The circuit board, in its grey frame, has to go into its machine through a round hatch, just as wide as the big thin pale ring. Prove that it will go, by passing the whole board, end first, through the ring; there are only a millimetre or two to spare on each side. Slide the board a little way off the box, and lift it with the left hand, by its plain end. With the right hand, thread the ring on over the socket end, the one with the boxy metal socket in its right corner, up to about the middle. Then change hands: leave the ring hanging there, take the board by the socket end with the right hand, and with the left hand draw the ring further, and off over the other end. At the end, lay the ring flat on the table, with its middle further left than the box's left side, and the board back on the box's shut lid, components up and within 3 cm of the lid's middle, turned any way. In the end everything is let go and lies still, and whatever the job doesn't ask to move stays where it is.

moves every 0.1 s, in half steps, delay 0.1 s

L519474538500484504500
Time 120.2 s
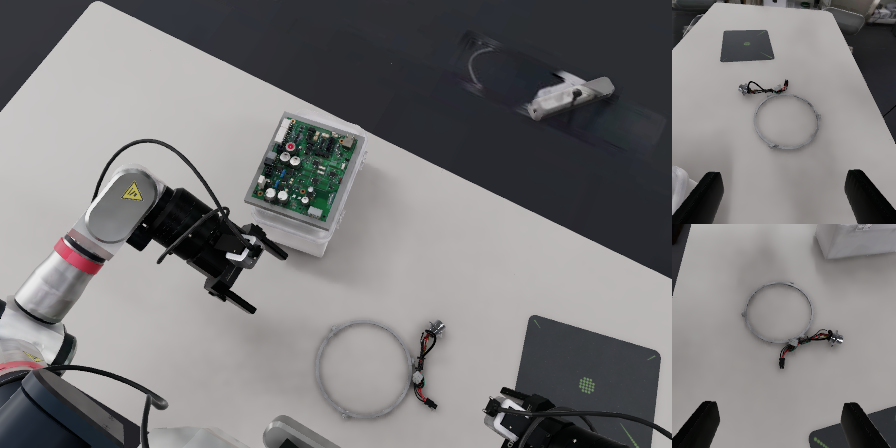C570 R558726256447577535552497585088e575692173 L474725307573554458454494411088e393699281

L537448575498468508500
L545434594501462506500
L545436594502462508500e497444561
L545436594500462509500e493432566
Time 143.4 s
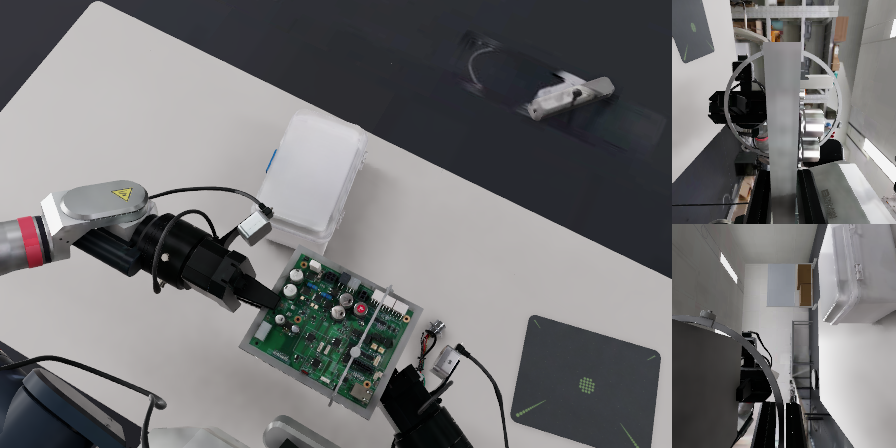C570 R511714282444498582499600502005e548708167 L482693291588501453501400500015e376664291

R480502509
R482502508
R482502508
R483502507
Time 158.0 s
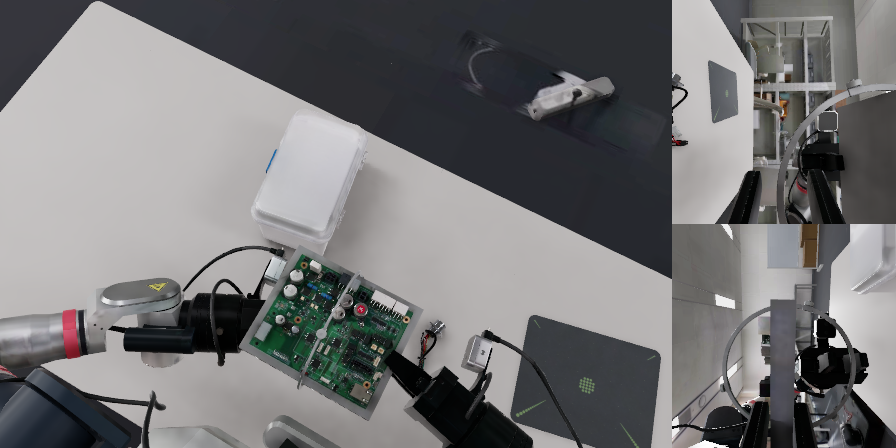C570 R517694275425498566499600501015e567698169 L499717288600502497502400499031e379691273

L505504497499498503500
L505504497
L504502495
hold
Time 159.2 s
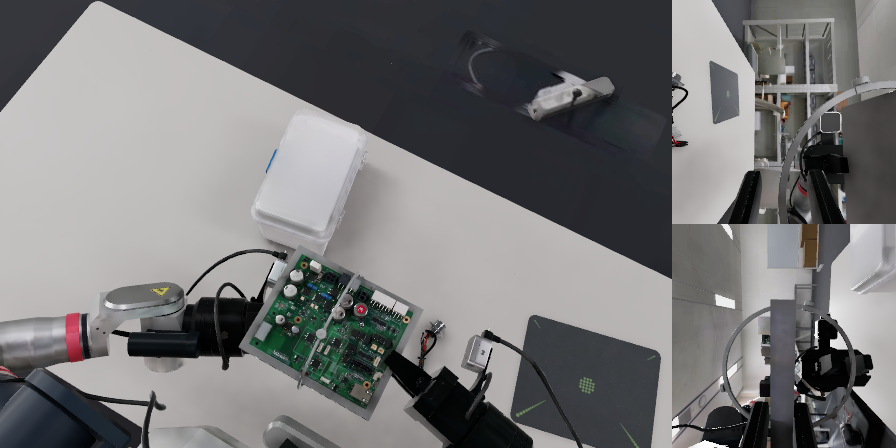C570 R517694275425498566499600501015e567698169 L501717287600503498503400499025e380692272

L498500501500500500483
L499500503500500500495
L499500503500500500495
L499500503500500500495
L499492503
L497484502499502498495
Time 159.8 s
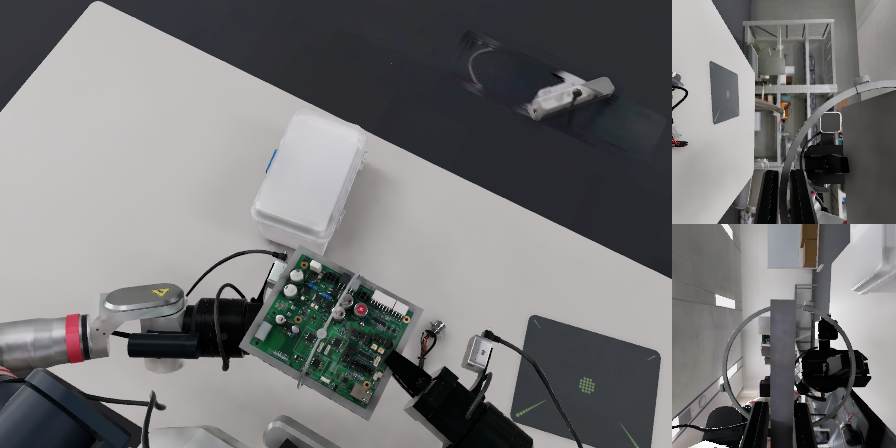C570 R517694275425498566499600501015e567698169 L501717287600503498503400499006e380692272

L498488501
L500496500
hold
hold
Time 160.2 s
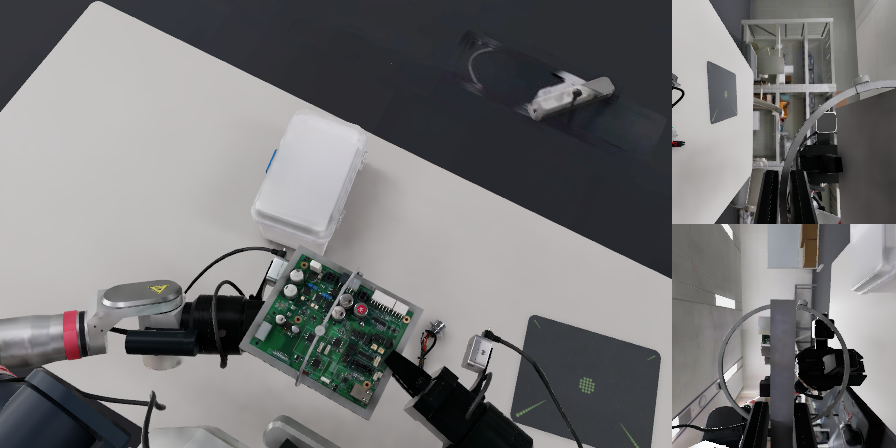C570 R517694275425498566499600501015e567698169 L500715288600502498502400499006e379691273

L501498497505502497495
L501498497509502495495
L500498500507500496495
hold
hold
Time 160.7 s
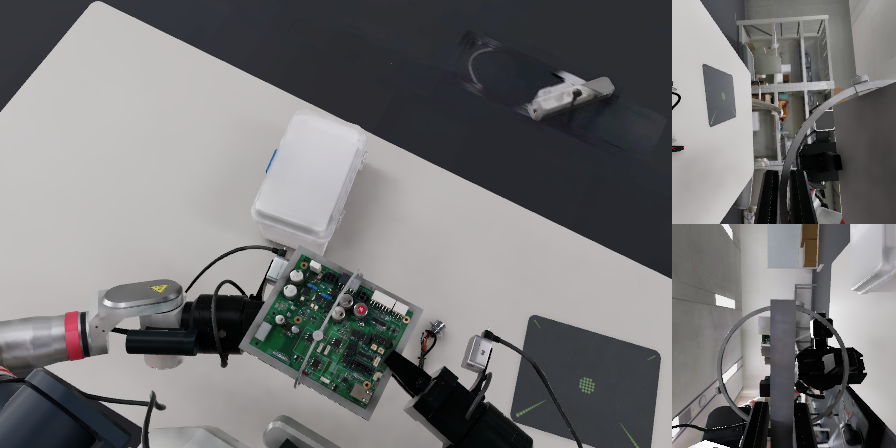C570 R517694275425498566499600501015e567698169 L500715288600500497500400495006e379691272

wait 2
L490500503
L480500509498500501495
L474502515
L474502515
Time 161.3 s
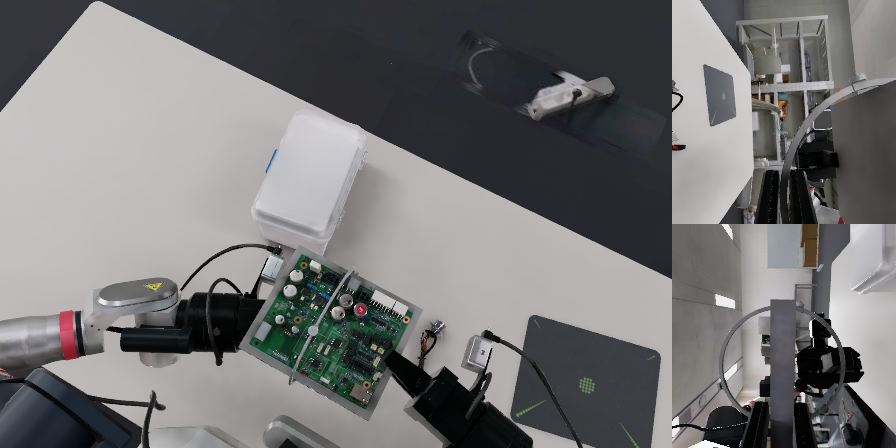C570 R517694275425498566499600501015e567698169 L498715289600500497500400495006e378690272

L474502515
L473500513497500502496
L471500514
L474500515
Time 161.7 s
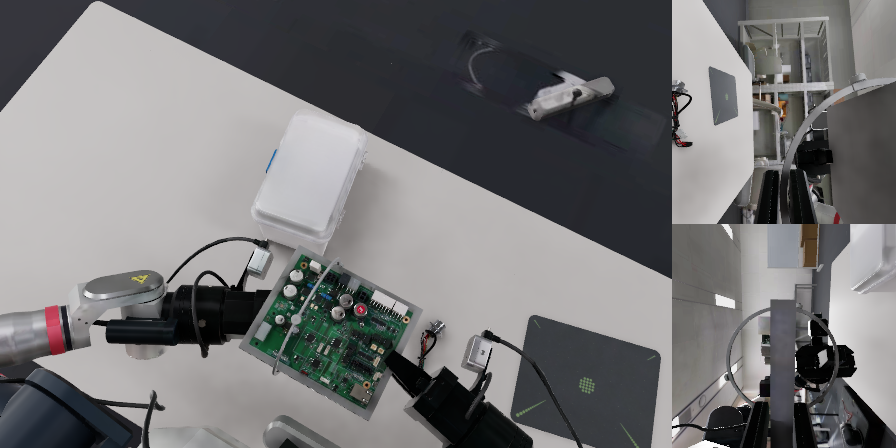C570 R517694275425498566499600501015e567698169 L493715291600500497500400496005e376687272

L483502510
L483502510
L477500513498498501496
L474500515
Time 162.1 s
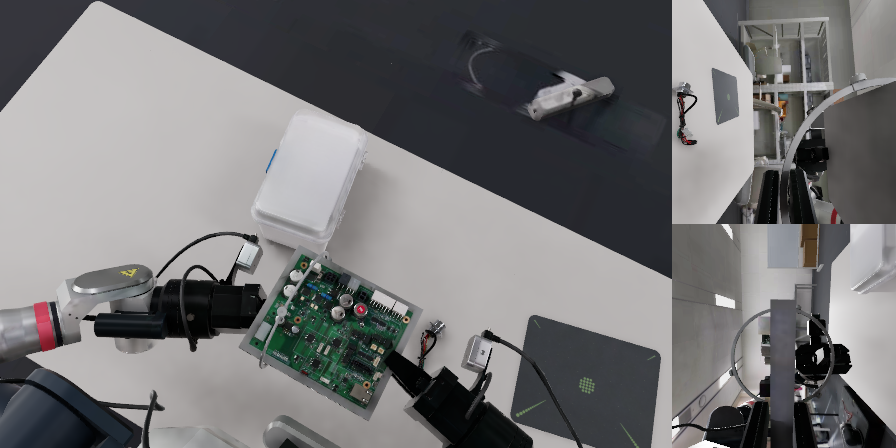C570 R517694275425498566499600501015e567698169 L488715294600501497501400497005e373684271

L473500513497500502496
L474502515
L474502515
L476500514
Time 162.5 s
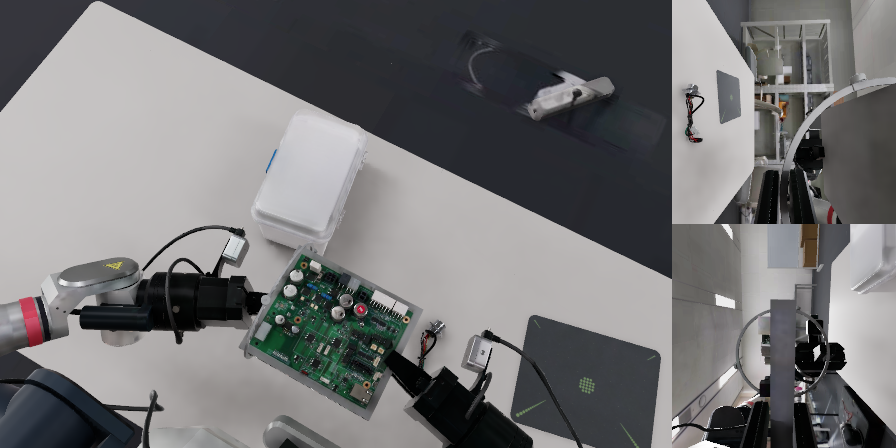C570 R517694275425498566499600501015e567698169 L483715296600501497501400498005e371681271

L477500513497498499496
L481500511
L461480520
L441460530
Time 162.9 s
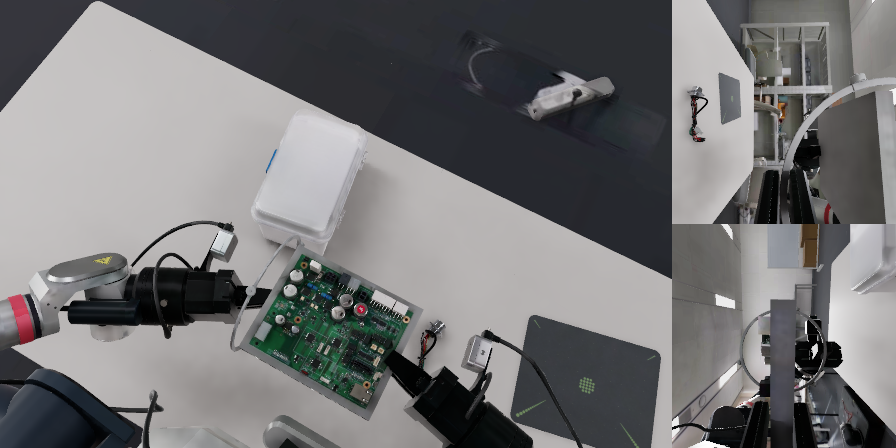C570 R517694275425498566499600501015e567698169 L478714299600501498501400499005e370678271

L462474521
L490494506
hold
hold
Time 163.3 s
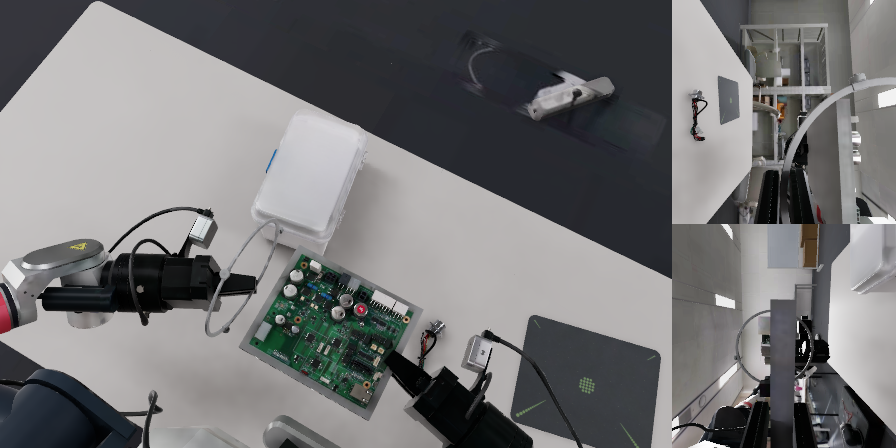C570 R517694275425498566499600501015e567698169 L472710302600501498501400499005e367672271

L500508504500498504496e500496504
L496534514505494513496e500492509
L488570527513490527496e502490515
L474600540518486540496e503488519
L457624547524486551496e504484523
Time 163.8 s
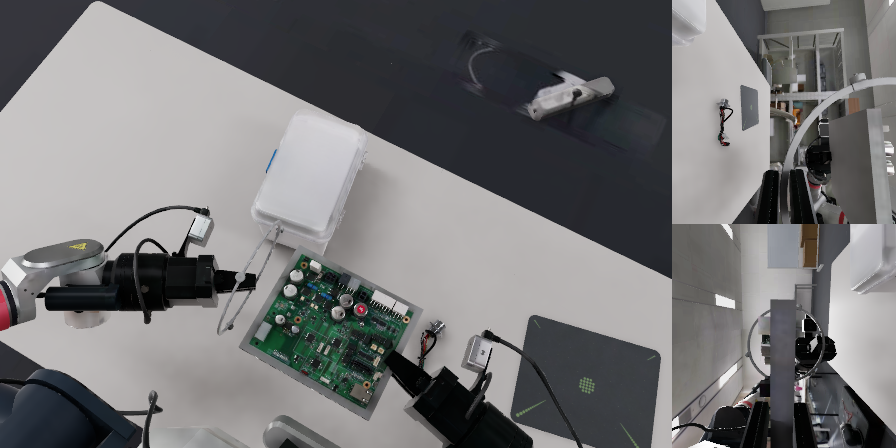C570 R517694275425498566499600501015e567698169 L470720306599515504515401493005e367670273

L432640551527488561496e506480527
L406644557532490569496e507476528
L379640558535494575496e506474527
L356626557534496577496e506474527
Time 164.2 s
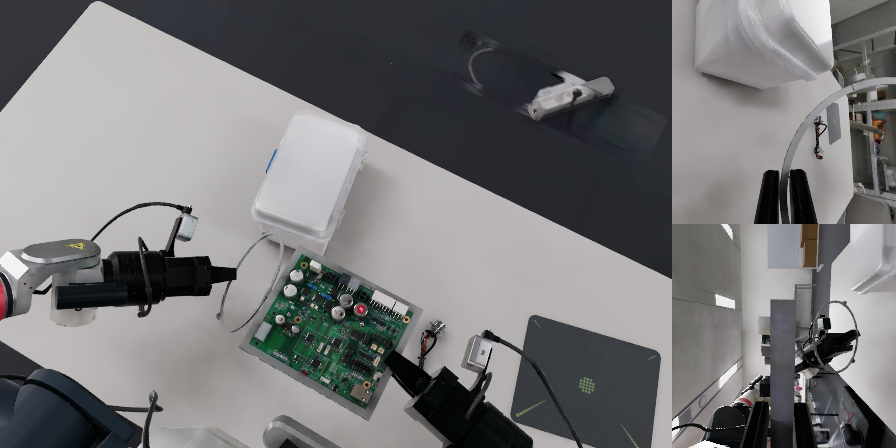C570 R517694275425498566499600501015e567698169 L457745316585549518552418478005e368667277

L340604557532500578496e506472524
L334578551527504577496e505472522
L341552547523506570496e506474519
L360530541519506558496e506480515
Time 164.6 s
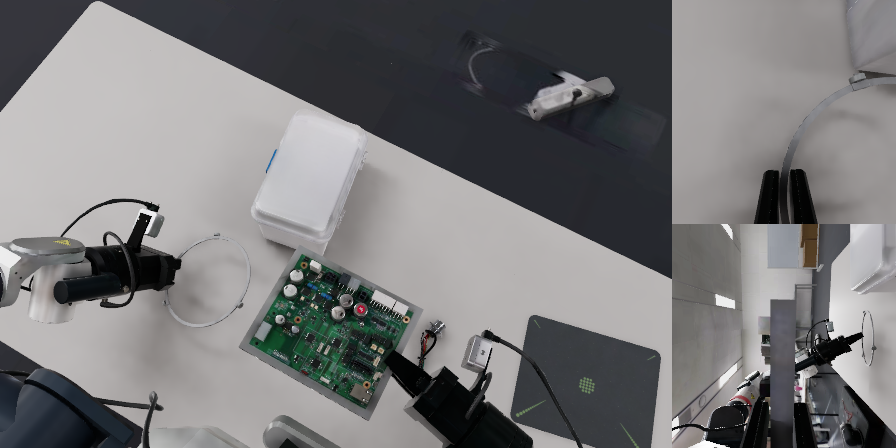C570 R517694275425498566499600501015e567698169 L424767328547582534586465463005e369661282

L391514531515504544496e503484510
L436506517507502526496e501490506
L476502506501502511496e502496503
L493500504
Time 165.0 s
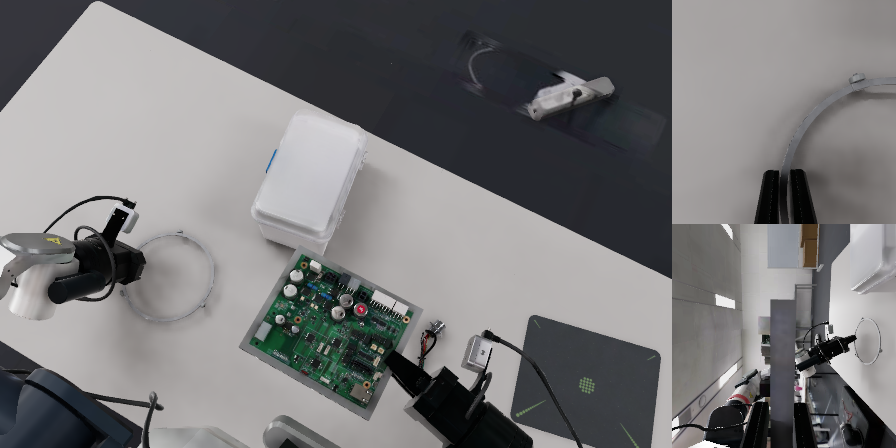C570 R517694275425498566499600501015e567698169 L402771334521589541591498458005e370658284

L497500502
hold
hold
R499500503e501500502
R502500512502502503490e499506510
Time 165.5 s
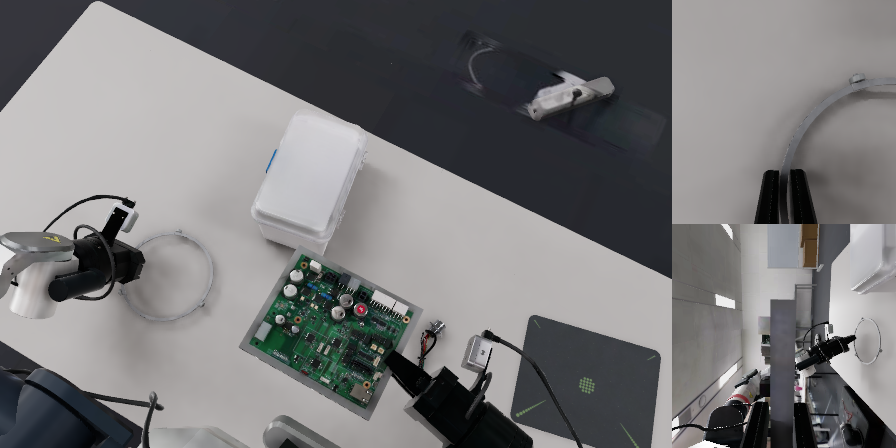C570 R517694275425498566499600501015e567698170 L402771334520589541591499458005e370658284

R508500527505504509490e496512518
R513498541506506515490e493518529
R515502551508508518490e492522539
R516506562509512520490e488526548
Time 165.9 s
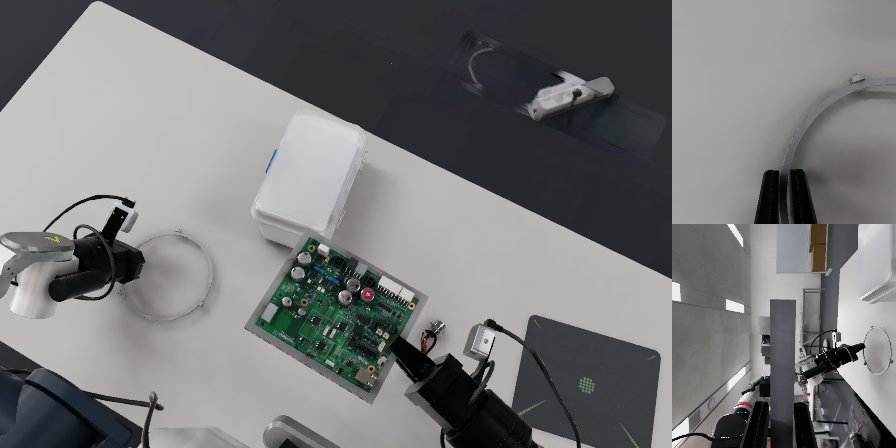C570 R519694281427491568492600505015e566701174 L401771334520589541591499458005e370658284

R515512572507512521490e485528556
R511516581507514521490e484528566
R506524588506514519490e481524572
R499534592503514519490e477522579
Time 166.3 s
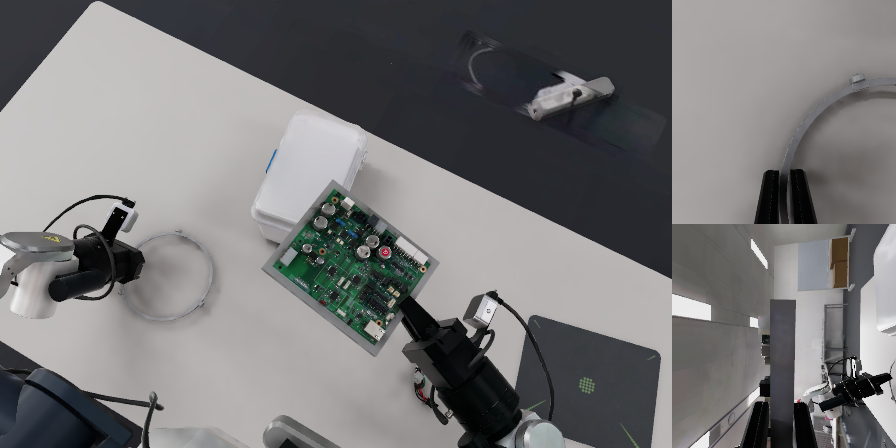C570 R523697297437477574479597512015e563706186 L401771334520589541591499458005e370658284

R492540596500516516490e475516583
R481548598494516510490e474512585
R470554594493514504490e471506587
R463558589493512499490e468500586
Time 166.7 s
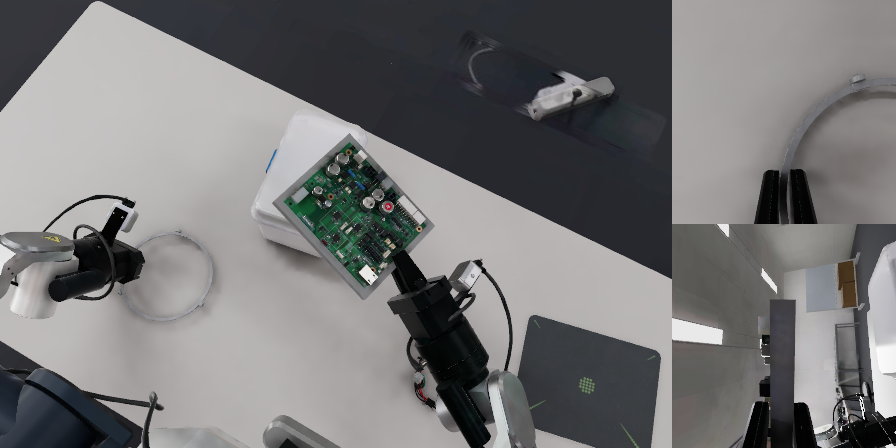C570 R521707317450473582472595514015e558709203 L401771334520589541591499458005e370658284

R458560585491510496490e465494586
R454560578490510490490e465490581
R454558569490508485490e466486574
R456554561489506483490e466482567
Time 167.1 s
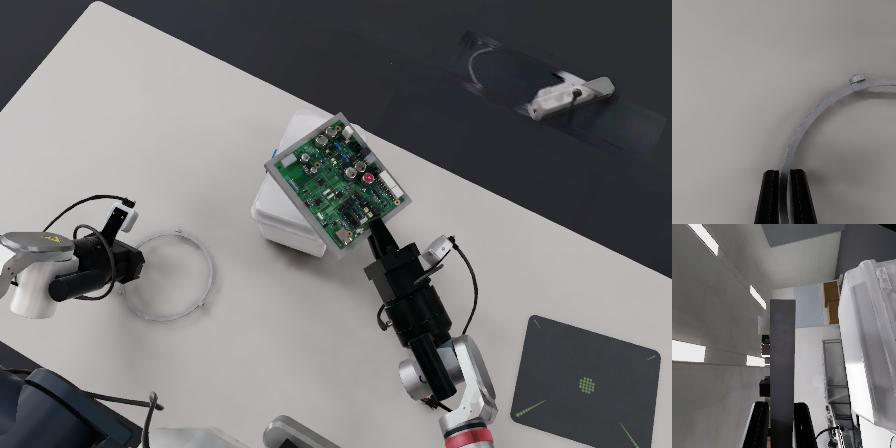C570 R514721334456482588478597509015e551708219 L401771334520589541591499458005e370658284

R461546554489506481490e467482560
R467538544493504479490e469482551
R474530535495502482490e473482542
R481522527496502484490e478484535
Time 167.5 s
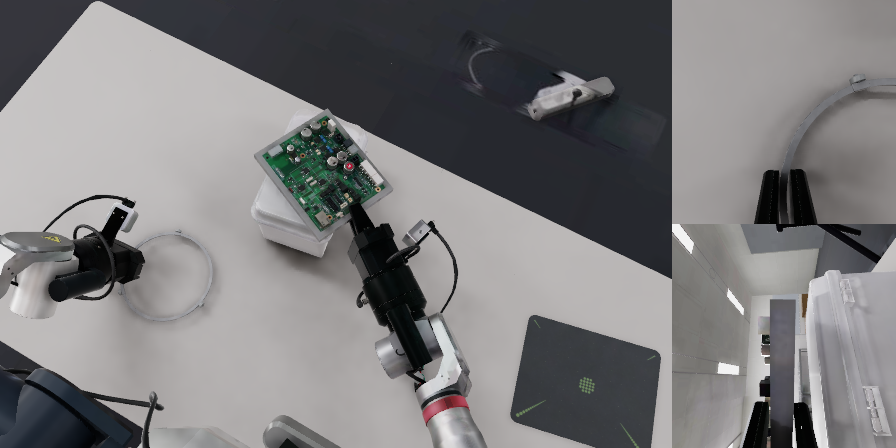C570 R507732344459495591493600502015e544705230 L401771334520589541591499458005e370658284

R486514519498502488490e484488525
R491506512499500494490e490492515
R494498506e495496507
R497494502
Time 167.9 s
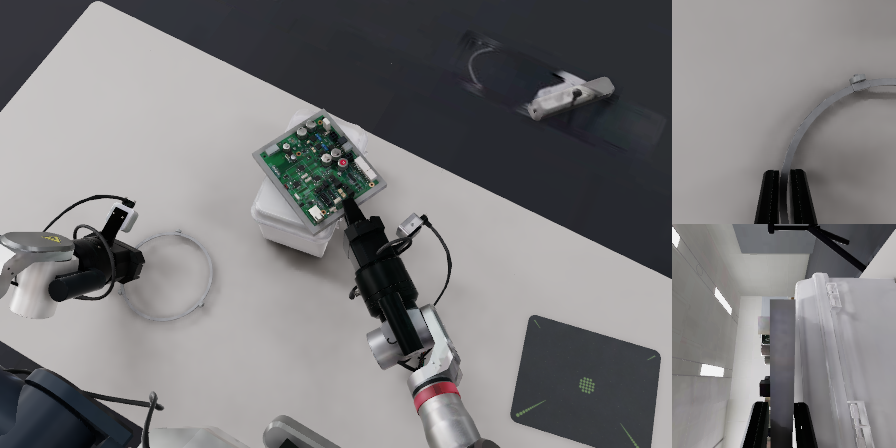C570 R505736347460501592500600499015e542703235 L401771334520589541591499458005e370658284

R498494501
R498494501
R498494501
R498494501
hold
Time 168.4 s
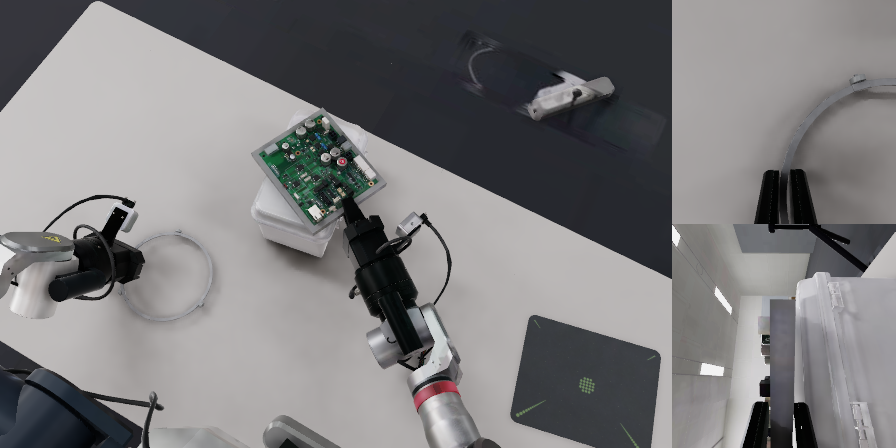C570 R505735347460501592500600499015e541703235 L401771334520589541591499458005e370658284

hold
R500502500 L500502500
R500504500 L500504500
R498508501 L500506500
R497506499 L502508499
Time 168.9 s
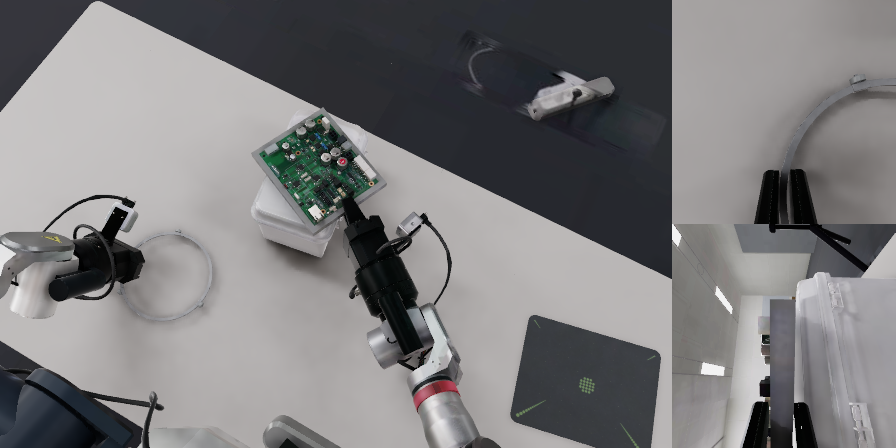C570 R505735347460500592500600500015e541702235 L401772335520589541591500458005e370658285

R497506499 L502508499
R500506500 L502506499
R500508500 L502506499
R500506500 L502506499
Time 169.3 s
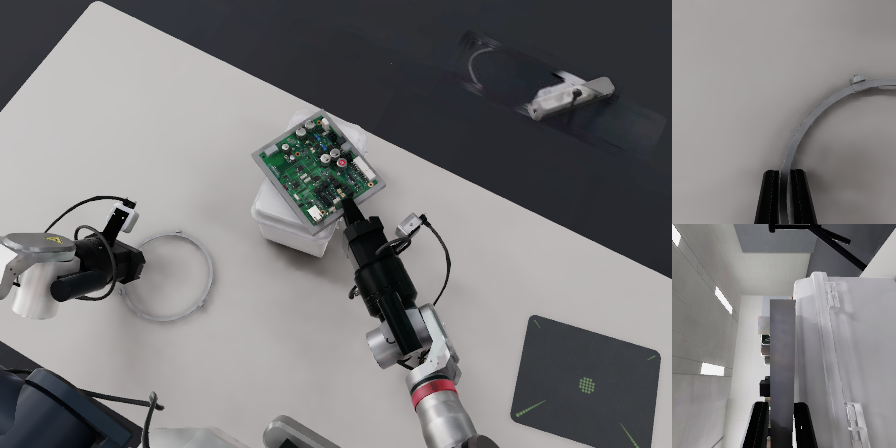C570 R505736347460500592500600500015e540702236 L401773335519589541591500458005e370660284

R497506499 L502508499
R497506499 L503508498
R499506498 L503506498
R500506500 L503506498
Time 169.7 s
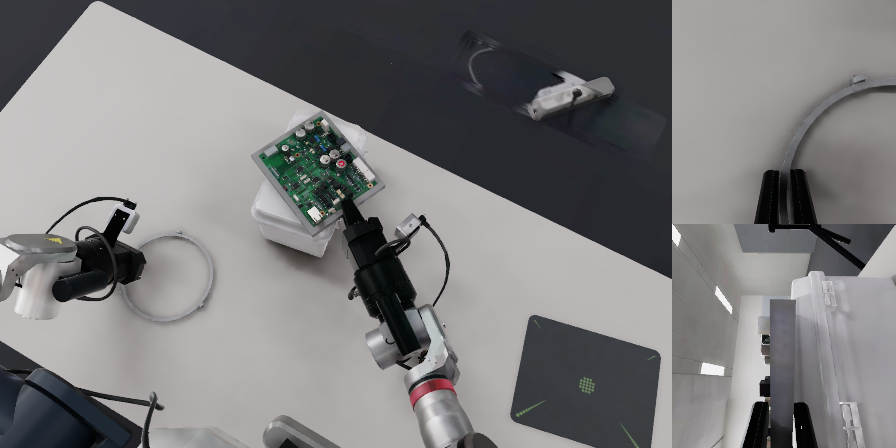C570 R504737347460500591500600500015e539702237 L401774335519589542591500458005e370661284

R500506500 L503506498
R498504501 L503504498
L503502498
L503502498
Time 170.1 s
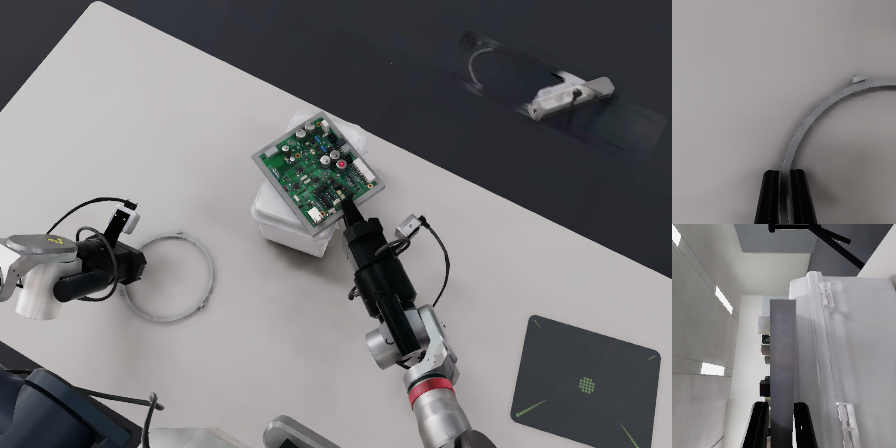C570 R504738348460500591500600500015e538702237 L401775335519589542591500458005e371662284

L503502498
L503502498
hold
hold
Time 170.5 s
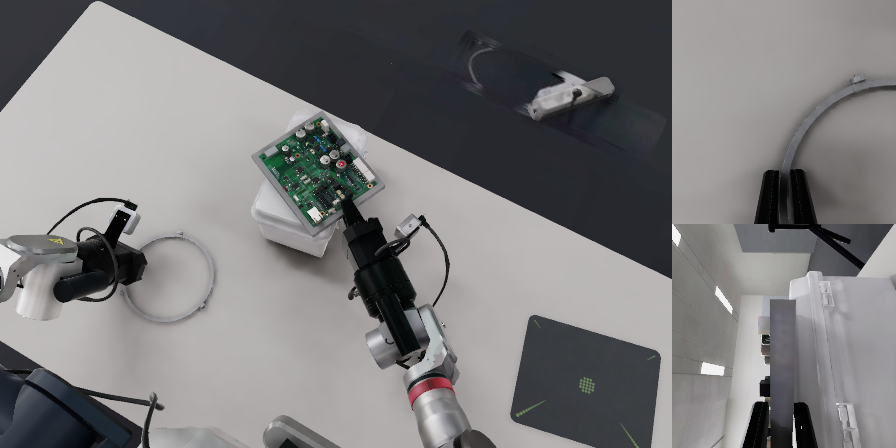C570 R504738348460500591500600500015e538702238 L401775335519589541591500458005e371662284

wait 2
R500502500500500500514 L500500500502498499530
R502502499500500500511 L500500500502498499530
R502502499500500500508 L499500498500500500522
R502504499
R502504499
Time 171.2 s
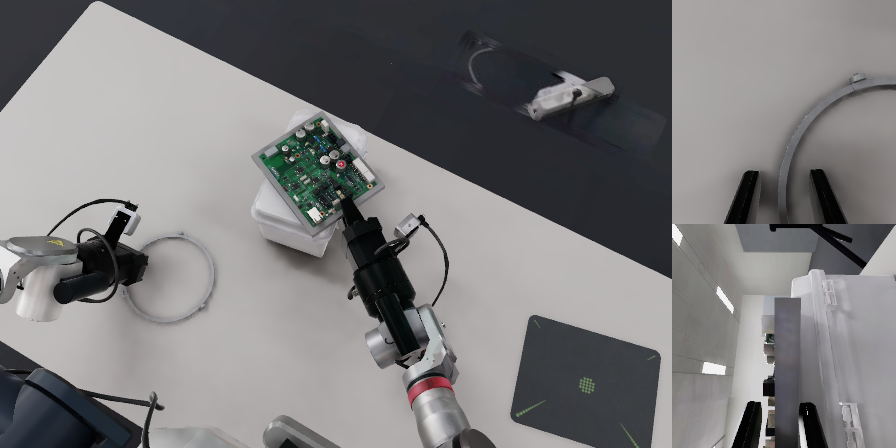C570 R504738348459499591499600501026e538702237 L401775334520589542591499458034e370662284

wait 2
R505502488 L498490501
R511502478 L498482501
R517502472 L498478501
R515500473 L500480500
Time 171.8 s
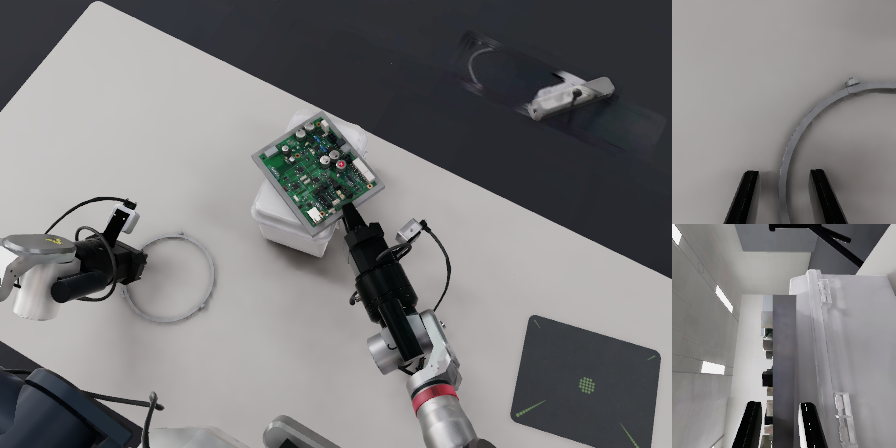C570 R505738345459500591500600500025e541703234 L402773334520589542591499458034e370660284

R511500483 L498486501
R517478468 L497462502
R525458447 L495436503
R530458447 L491436505
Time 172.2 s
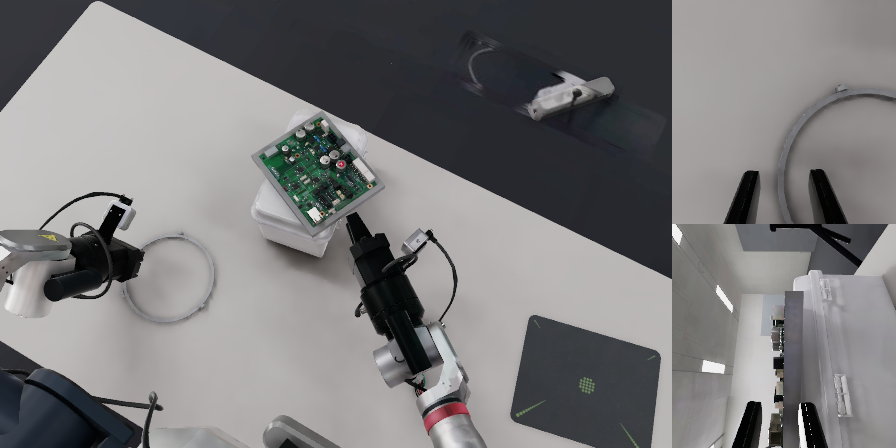C570 R508735338459500591500600500025e548706226 L402766335520589542591499459034e370654284

R521462459 L493452499
R511478478 L496476497
R506494494 L499494498
hold
